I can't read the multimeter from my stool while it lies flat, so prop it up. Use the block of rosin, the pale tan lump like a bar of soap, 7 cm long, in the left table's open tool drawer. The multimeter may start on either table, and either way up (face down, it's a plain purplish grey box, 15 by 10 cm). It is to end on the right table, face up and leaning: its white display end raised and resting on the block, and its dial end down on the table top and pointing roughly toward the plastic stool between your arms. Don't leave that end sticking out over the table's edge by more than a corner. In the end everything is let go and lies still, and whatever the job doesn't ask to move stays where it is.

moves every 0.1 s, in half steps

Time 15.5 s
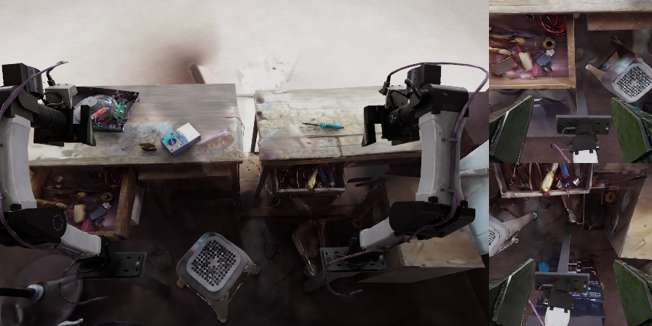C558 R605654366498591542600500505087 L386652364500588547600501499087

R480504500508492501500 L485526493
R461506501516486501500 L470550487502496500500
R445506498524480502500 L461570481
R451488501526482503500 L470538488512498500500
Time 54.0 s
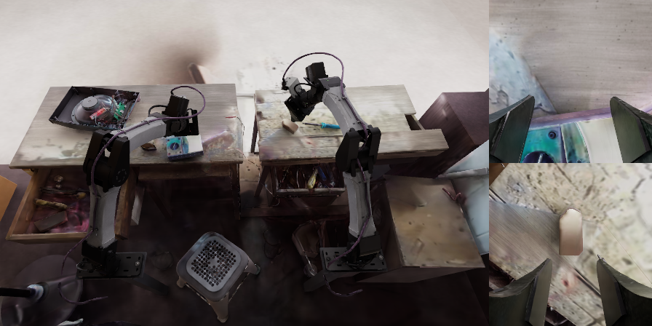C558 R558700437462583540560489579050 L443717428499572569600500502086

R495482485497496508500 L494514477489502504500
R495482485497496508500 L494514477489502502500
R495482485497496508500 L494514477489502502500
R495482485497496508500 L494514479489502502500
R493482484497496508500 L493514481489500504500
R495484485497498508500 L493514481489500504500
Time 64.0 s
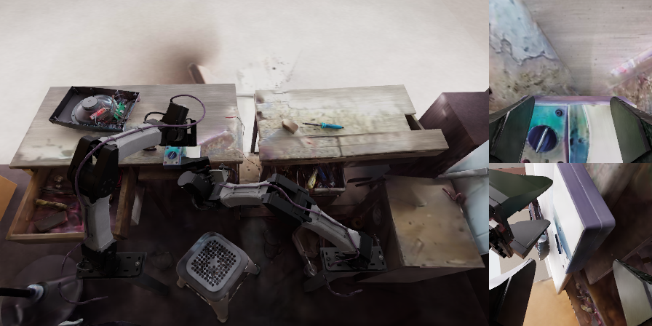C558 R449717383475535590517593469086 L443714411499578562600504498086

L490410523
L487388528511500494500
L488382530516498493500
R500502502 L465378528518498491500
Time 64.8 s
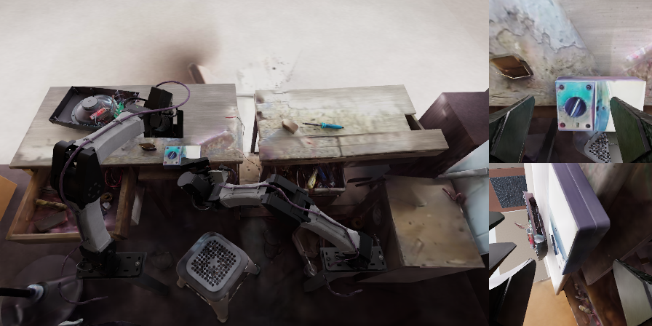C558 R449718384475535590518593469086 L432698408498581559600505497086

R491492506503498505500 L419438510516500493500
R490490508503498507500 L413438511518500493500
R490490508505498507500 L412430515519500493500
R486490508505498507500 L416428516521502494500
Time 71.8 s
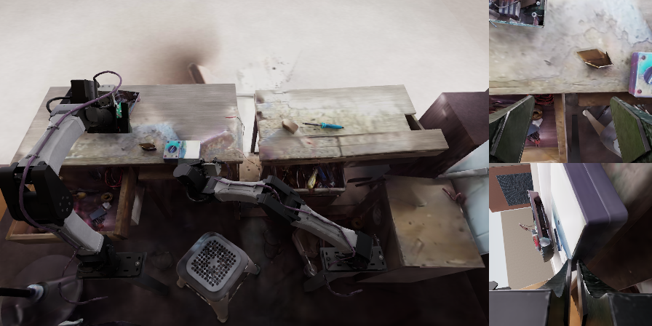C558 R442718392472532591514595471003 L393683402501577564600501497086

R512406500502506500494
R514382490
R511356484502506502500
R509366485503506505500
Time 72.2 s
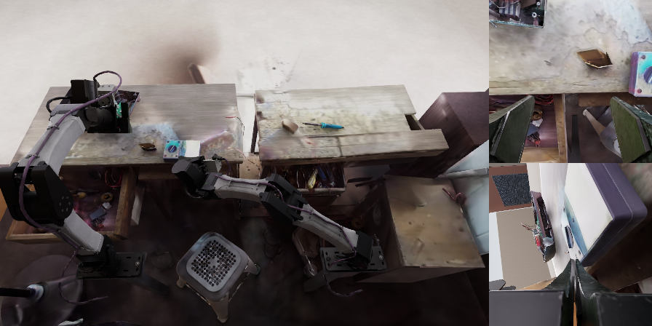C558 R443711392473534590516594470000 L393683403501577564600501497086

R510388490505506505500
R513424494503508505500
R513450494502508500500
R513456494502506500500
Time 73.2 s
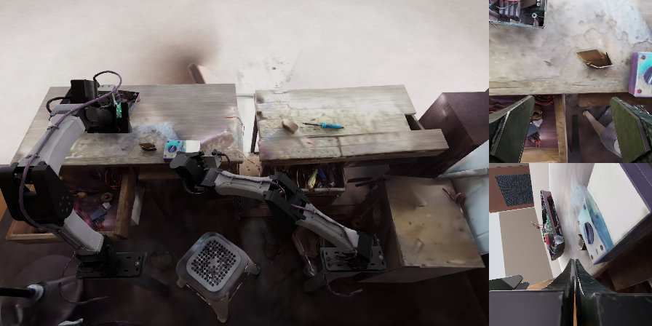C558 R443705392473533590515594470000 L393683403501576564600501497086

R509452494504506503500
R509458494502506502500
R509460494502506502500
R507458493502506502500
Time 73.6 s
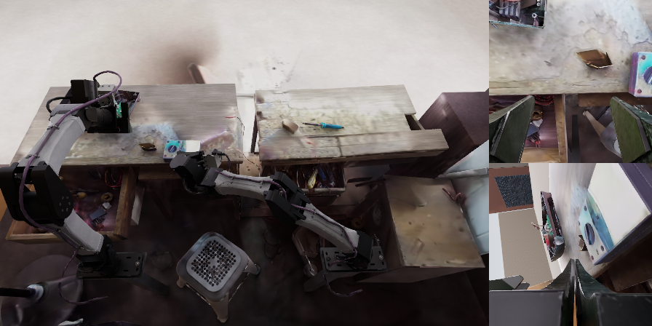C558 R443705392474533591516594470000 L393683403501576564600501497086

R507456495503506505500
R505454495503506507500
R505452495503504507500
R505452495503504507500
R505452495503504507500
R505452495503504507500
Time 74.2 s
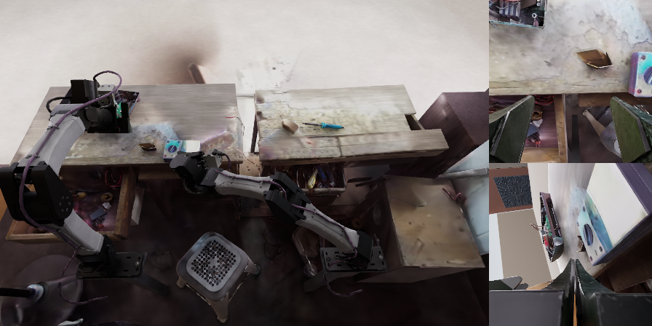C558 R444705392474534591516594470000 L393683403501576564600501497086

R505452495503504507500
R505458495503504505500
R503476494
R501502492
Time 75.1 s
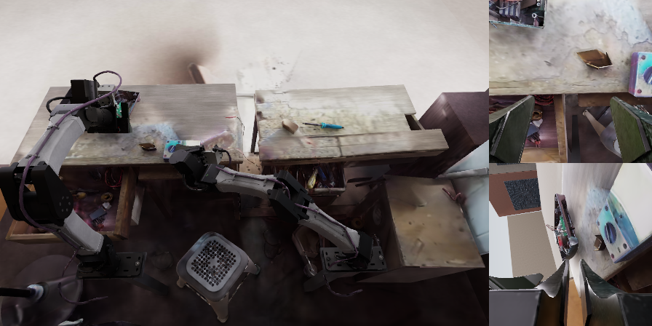C558 R444696392475530592511595472024 L393683403501576564600501497086

R473580467499500496540
R476596473497500495540 L526510513496500499500
R484612487497500493540 L550522525494500499500
R492626497497502493525 L569534535490498498500
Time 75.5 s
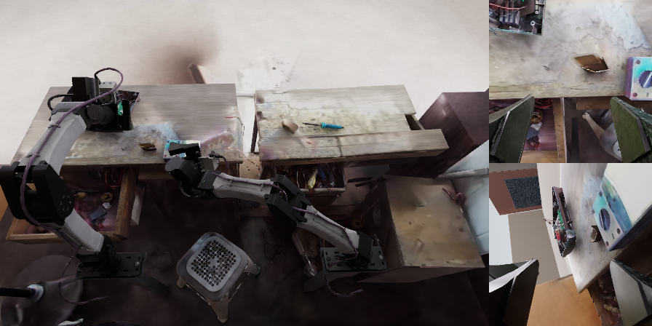C558 R441699388474530592511595472082 L396681405502575566600501496086

R494616501497502493507 L565548526484496497500
R496618499497500493500 L561556523482492499500
R496624499497500493500 L557554522482490501500
R498630498497500493500 L566556526480488500500
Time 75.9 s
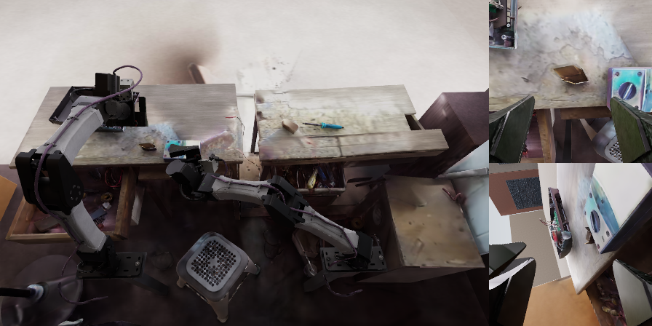C558 R440703388474529592510596472086 L407685412503577564600500495086

R500630498497500491500 L557556512478490500500
R502624498497500491500 L555562508475490502500
R504610501497500491500 L554564506473488503500
R504602501497500491500 L565566514473488503500
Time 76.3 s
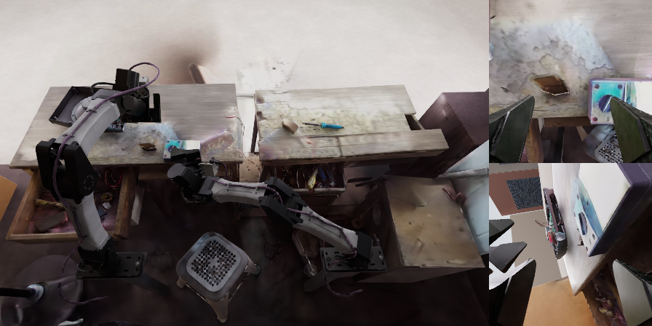C558 R440708388474529592509596473086 L417688419503579561600499496086

R506598501497500491500 L557564502475492504500
R509600506496500489500 L554570495473492503500
R512604510496500489500 L552572495471490505500
R514602515496500487500 L560574507473488505500
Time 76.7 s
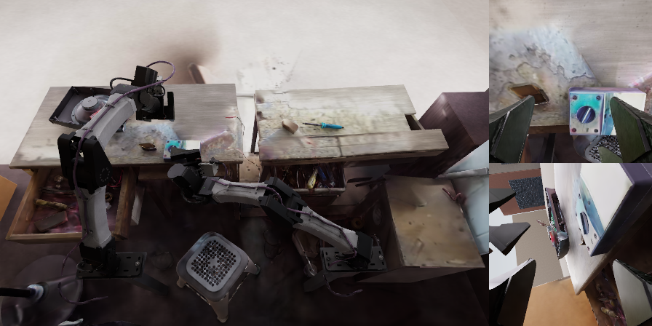C558 R440708388473528592508596473086 L427692424503581558600498497086

R510602510496500487500 L552574495473490505500
R510600512496498487500 L544582481472492507500
R512600514496498487500 L533580475474492508500
R513600517496498487500 L527576483476492508500
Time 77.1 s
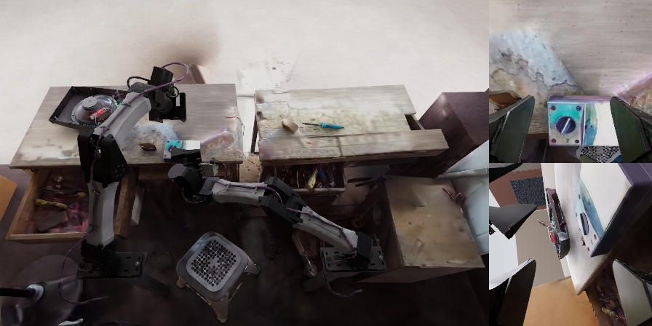C558 R440708389473528592507596473086 L436698427503584555600498498086

R513600517494498487500 L527574483479494506500
R512598514494498487500 L524570480479494506500
R510598512494496487500 L516566477478494508500
R508598510494496487500 L514560478480494509500
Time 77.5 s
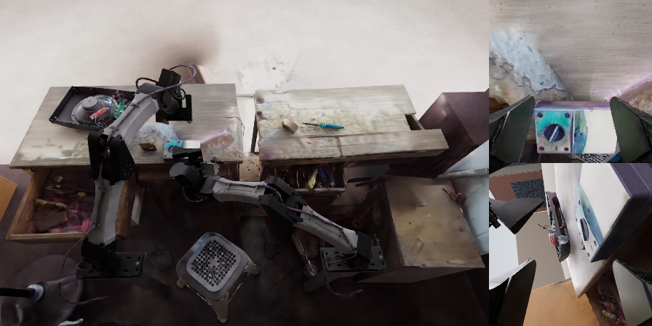C558 R441708390474528593507596473086 L440702429504585553600497498086

R506598509494496487500 L510558477480494509500
R508596514494496487500 L505556472480494509500
R509596518494496487500 L499552469480494509500
R512596522494496487500 L495550469482494509500
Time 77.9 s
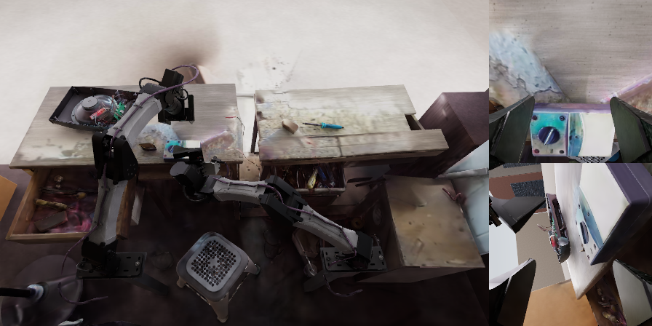C558 R442709391475528593507596473086 L442703429503585552600497499086

R509596518494494487500 L495548471482496509500
R506596513494494487500 L497548471482496509500
R501596504494492487500 L497548471482496509500
R500596500494492487500 L497548471482496509500
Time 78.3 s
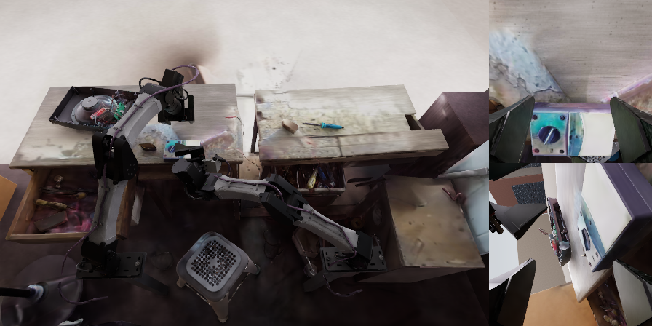C558 R443708393476528593506596473086 L442703429503585552600497499086

R500596500494492487500 L497548473484496509500
R500598500495492485500 L497548473484496509500
R500598500495492485500 L496544475484496507500
R500598500494492487500 L496540477485498505500
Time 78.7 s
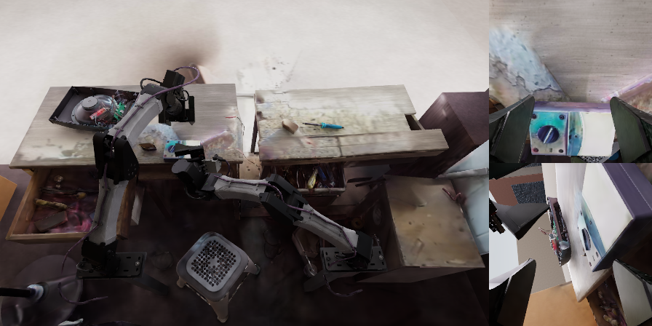C558 R443708393476527593507596473086 L442704428502586551600498500086

R500598500494494487500 L494540477485498505500
R502598500494494487500 L496540479487498506500
R502598500494494487500 L496538479487498506500
R502598500494494487500 L496538479487498506500
R502598500494494487500 L496538479487498506500
R502598500494494487500 L496538479487498506500
R502598500494494487500 L496538479487498506500
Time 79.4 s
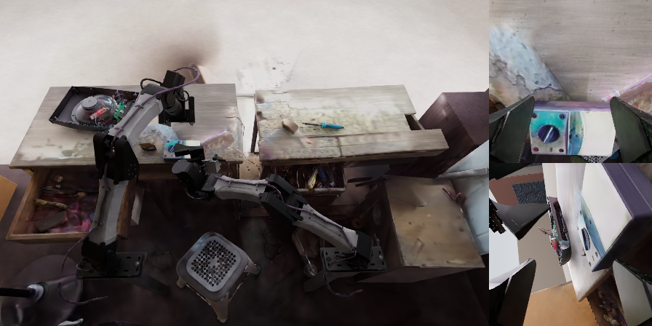C558 R443710393475527593507596474086 L442704428502587550600498500086

R502594500494494487500 L495536481487498506500
R504576501494494487500 L497530483489498504500
R504540503497496493500 L496520487493498503500
R499508504 L497508491
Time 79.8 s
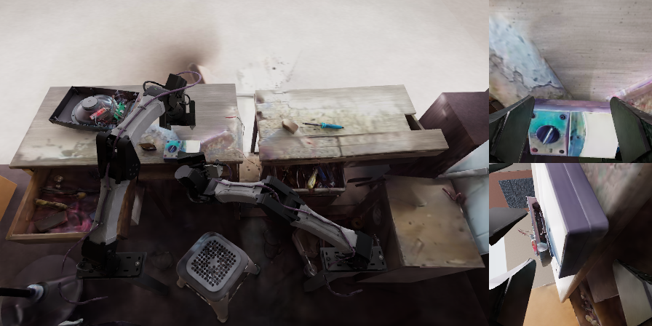C558 R444721393475532592513595471086 L441709426500589546600500500086

R497498504 L499504494
hold
L502494500
L500494500
L500494500
L500494500
L500494500
L500494500
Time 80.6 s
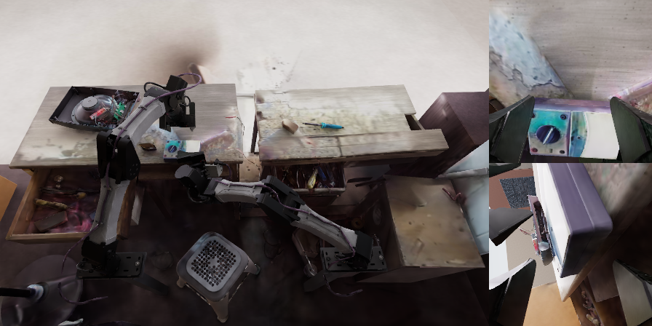C558 R443720393474531591513595471086 L441710425499589545600501501086

L500492502
L502488502
L501488504
L501488504
L504518501500500500500
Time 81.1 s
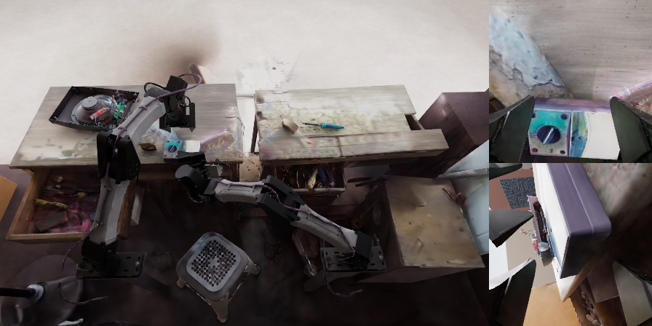C558 R443721393474531591513595471086 L441710425499590544600501501086

L505548497496500499500
L505560493492500499500
R498496500 L507558495492500497500
R498496500 L511536494
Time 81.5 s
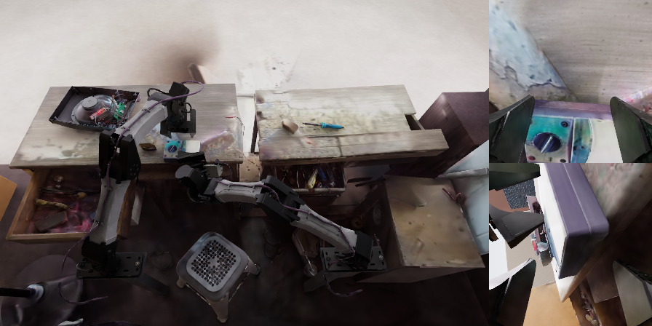C558 R443721393474531591513595471086 L440717423497592540600503501086

R500496500 L511528486497502495500
R500496500 L512514478497502495500
R498496500 L515492472499502494500
R498496500 L516484468499502492500
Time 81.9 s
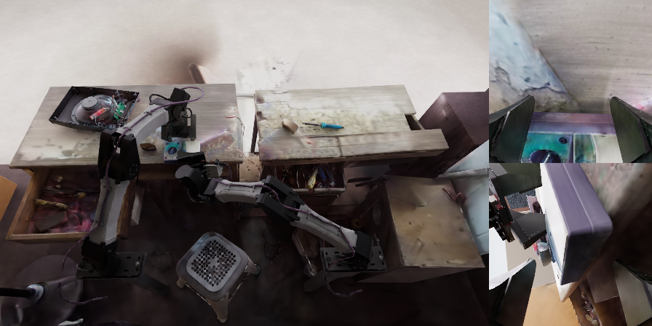C558 R443721393474531591513595471086 L440723421496592538600503502086

R500496500 L516482464499504494500
R500496500 L516482464497504493500
R500496500 L515482470497504495500
L513482470495504495500
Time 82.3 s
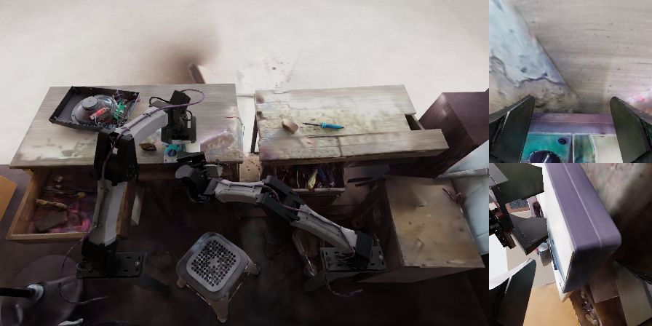C558 R443721393474531591513595471086 L441723418497592539600503502086

R500496500 L513482470495504495500
L513482464495504495500
R500496500 L513482462495506495500
L512482468495506495500
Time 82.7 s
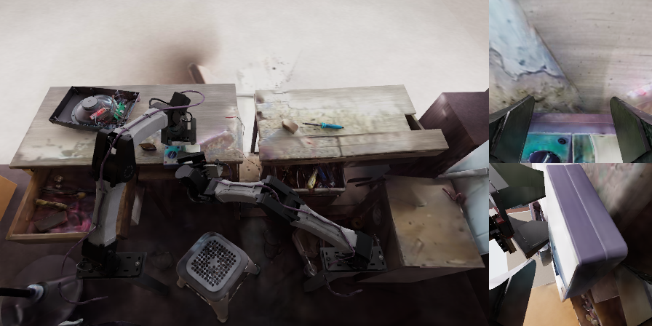C558 R443721393474531591513595471086 L441723416497592539600503502086

L512482476495504495500
L512482480495504495500
L512480480495504495500
L512480480495504495500
L511480482495504495500
L511482482495504495500
L511480482495504495500
L512480480495504495500
L511480482495504495500
L511480482495504495500
L511480482495504495500
L512480480495504495500
L511480482495504495500
L509482481497504495500
L509482481497504495500
L509480483497504495500
L507482483497504495500
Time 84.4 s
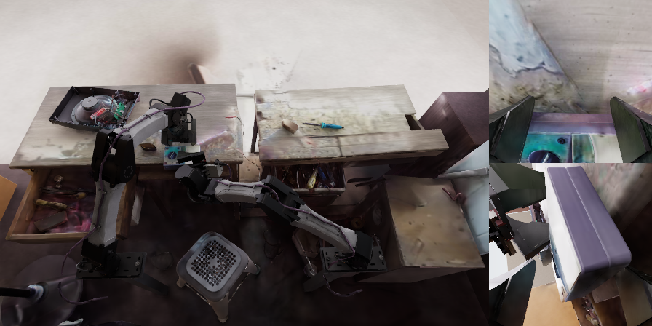C558 R443721393474531591513595471086 L441723415497592538600503502086

L507482483497504495500
L507482483497504495500
L507480485497504495500
L507482485497504495500
L506482487497504495500
L506482487
L506482487
L506482487
L506482489
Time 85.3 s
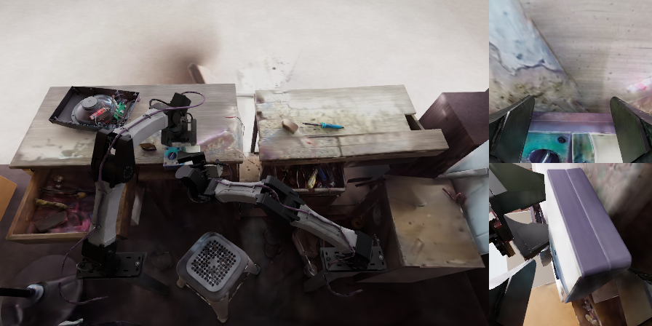C558 R443721393474531591513595471086 L441723414497592538600502501086

L505468515501502496500
L502454543507500497500
L502456547509500497500
R498494500500500500491 L490454543513500498500
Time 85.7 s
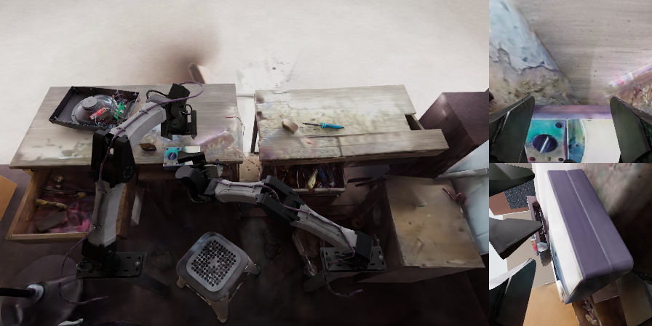C558 R443721393474531591513595471085 L443713418500591542600500501086

R500492500500500500491 L473466517510500502500
R500488500500500500494 L463450514513500504500
R500488500 L469448517516500503500
R500486500500500500489 L454422520522500500500
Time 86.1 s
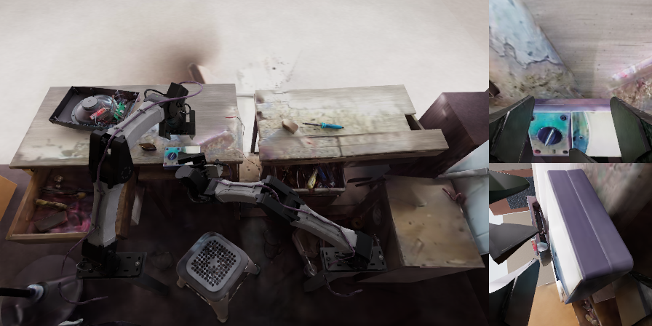C558 R443721393474531591513595471075 L441711416499591542600501500086

R500482500500500500489 L438412517524500500500
R500480500500500500493 L428410516526498501500
R500476502500500500490 L420416518526498501500
R500474502500500500490 L418428516524500500500
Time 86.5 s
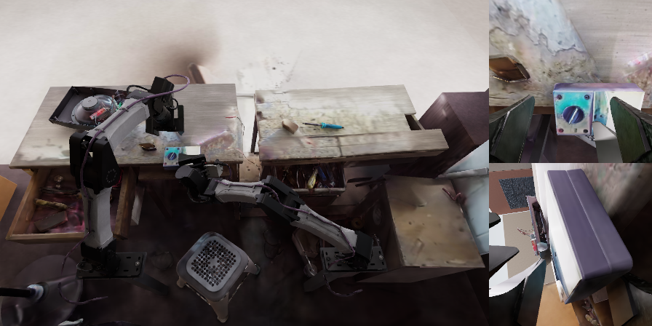C558 R443721393474531591513595471061 L432700413498589546600501501086

R500472502500500500494 L413440509520502500500
R500468502 L434454515518502499500
R500466502500502500489 L434454515519502497500
R500462502500502500489 L435450513519504497500
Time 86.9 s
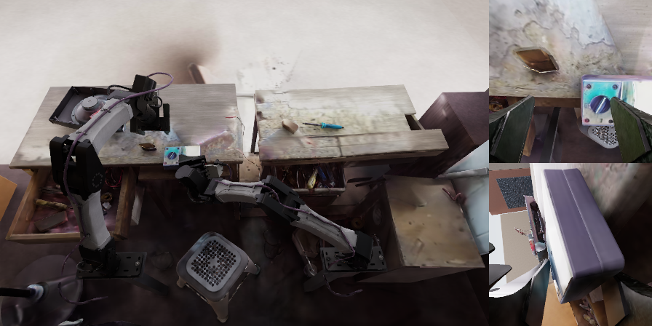C558 R444722393474533591515594470051 L420696409497588547600503502086

R499456504502502502493 L424446505519504497500
R497452504 L435448513521502498500
R497450504501502504490 L435446511521504498500
R497446504503502505490 L433450508519506497500
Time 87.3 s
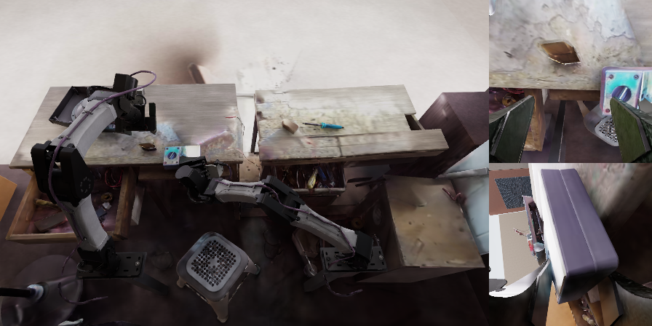C558 R444722393474532591514594470045 L410691406497587549600502502086

R497446504501502504491 L422450502518504499500
R499456504502500500495 L433454508518504499500
R499458504502502500486 L434452505518504499500
R499456504502502500487 L433452502516506499500
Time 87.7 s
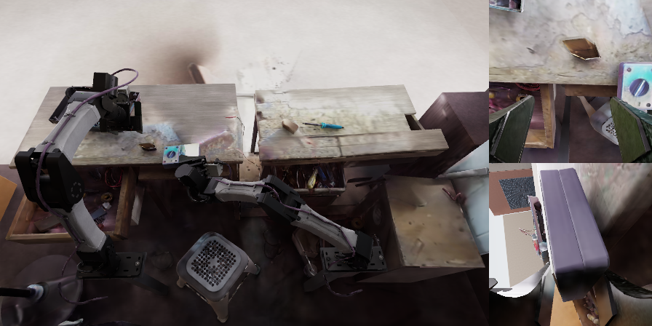C558 R443719394474531591512595471038 L400686403498586551600501503086

R500456502500500498488 L420452494514506500500
R500464500501500496491 L431456498514504500500
R498464498501500496482 L459470501510506502500
R498462498501500496482 L487482506508508501500
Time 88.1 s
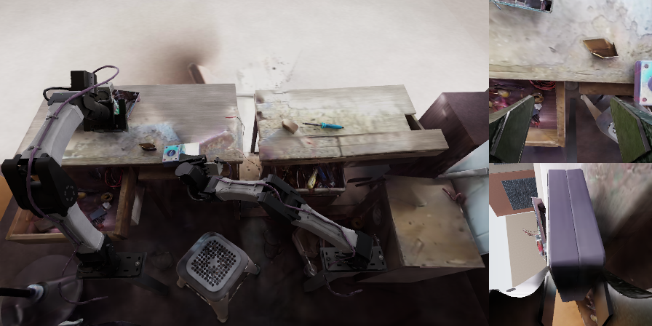C558 R444718394474531592511595471035 L390682401497584554600501503086

R499460496499500496474 L494488509506506501500
R499456496499500496474 L494488511508504499500
R497448493499500496465 L494488513508504499500
R498440489501500496466 L494488513508504499500
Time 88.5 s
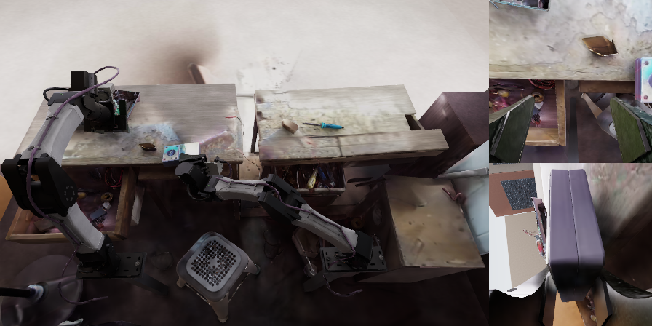C558 R444717394475531592512595471034 L391682401498585553600501502086

R497424481501500496466 L494486513508502501500
R498414475500500498467 L493486515510502502500
R498406475502500500467 L492486513508502501500
R498410479504500503467 L491486515510502502500
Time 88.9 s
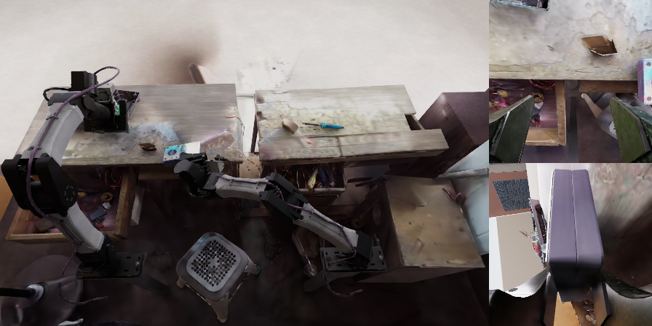C558 R445715394476535591517593469033 L391682401499585553600501502086

R492404476505500507490 L491486515510502502500
R488400476506500511490 L491486515510502502500
R488396474506500513490 L491484515510502502500
R486392473508502514490 L491482517510502502500
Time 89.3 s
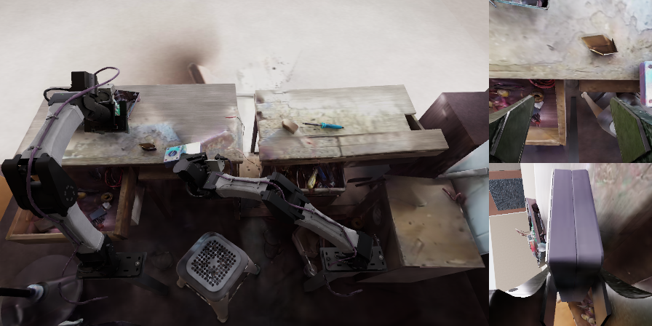C558 R446714392477537590520592468033 L391683401499585553600501501086

R486388475507502516490 L493482515510502500500
R487386479509502518490 L493482515510502500500
R487380481509504520490 L493482515510500500500
R489380484511504520490 L493484515510500500500
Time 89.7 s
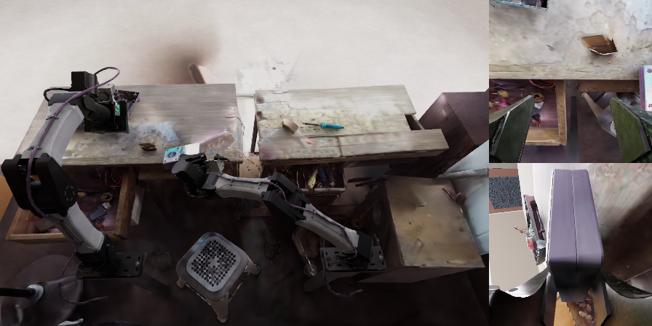C558 R446713390477538590522592467033 L391683401499585553600501501086

R488386486511504520490 L493482515510500500500
R488388488511504520490 L491482515510500500500
R490392490511504520490 L491482515510500500500
R490394490511506520490 L493482515510500500500
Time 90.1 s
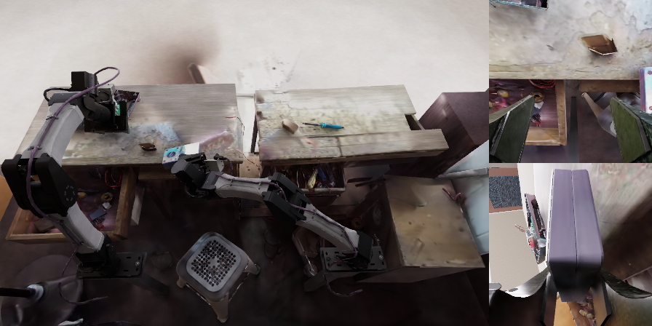C558 R446712390476538590522592467033 L391683401499585553600501501086

R490396490511506520490 L491482515510500500500
R490394490511506520490 L491482515510500502500
R489394492511504520490 L491482515510500500500
R489392492510506522490 L491482515510500500500
R489392492510506522490 L491482515510500500500
R489392492510504522490 L491484515510500500500
R489392492510506522490 L491482515510500502500
R489392492510506522490 L493484515510500502500
R489392492510506522490 L491486515510500502500
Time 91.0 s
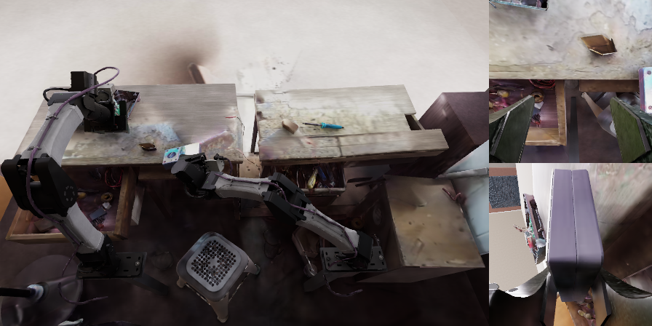C558 R446713390477538589523591467033 L391682401499585553600501501086

R489392492510506522490 L493486517510500502500
R487392492510504522490 L493486515510500502500
R489394494510506522490 L491486515508500501500
R491406496511506520490 L491486517510500502500
